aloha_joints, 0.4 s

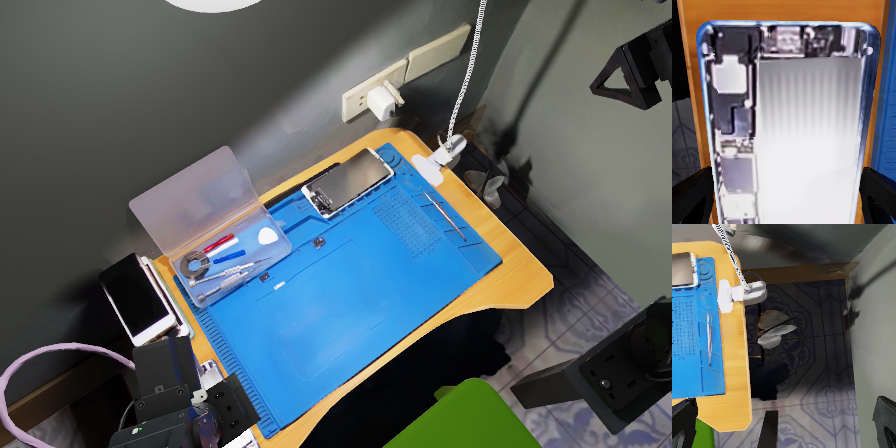R joints -13 75 91 -78 -6 -12, 280 -360 305, 48 -2 -88, 0 -100 2, 90. L joints -14 87 38 -31 -2 -15, 247 256 18, 17 -1 -98, 2 -100 1, 75. Camera 130 129 707, 36 -23 -90, -53 -85 0
[-0.242, 1.513, 0.660, -0.544, -0.036, -0.257, 0.83, -0.232, 1.310, 1.586, -1.359, -0.098, -0.213, 1.00]

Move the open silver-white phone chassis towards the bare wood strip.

[-0.232, 1.512, 0.648, -0.539, -0.042, -0.272, 0.97, -0.232, 1.310, 1.586, -1.359, -0.098, -0.213, 1.00]
